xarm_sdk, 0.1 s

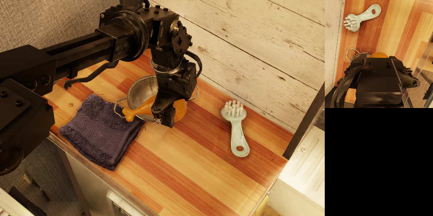R 311 18 77, 6 -10 -99, -96 -27 -3, 42. Camera 35 -183 582, 43 35 -83, 62 -78 0
arm.set_servo_cartesian([310.6, 18.5, 77.2, -178.4, -6.2, -74.3])
arm.set_gripper_position(644)

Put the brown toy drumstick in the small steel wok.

arm.set_servo_cartesian([321.6, 40.5, 77.3, -178.6, -2.8, -73.9])
arm.set_gripper_position(0)
